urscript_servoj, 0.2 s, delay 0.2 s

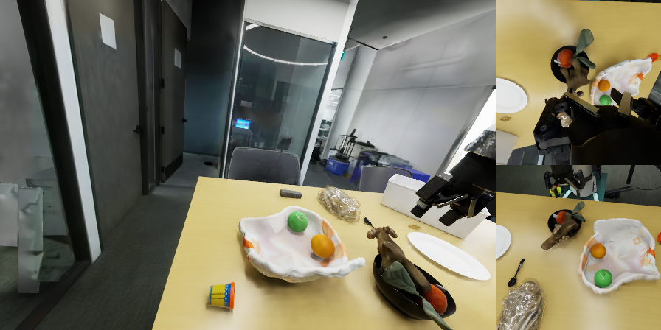R joints 3 -32 -6 -146 7 122 -4, 413 12 248, 13 16 -98, 1 99 17, 85. Camera 106 520 441, 93 -14 -33, -9 -98 16
servoj([0.0580, -0.5605, -0.0997, -2.5410, 0.1232, 2.1275, -0.0742])
rq_move(1)

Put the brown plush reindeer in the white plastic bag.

servoj([-0.0852, -0.2012, 0.3724, -2.2648, -0.3434, 1.9472, 0.7395])
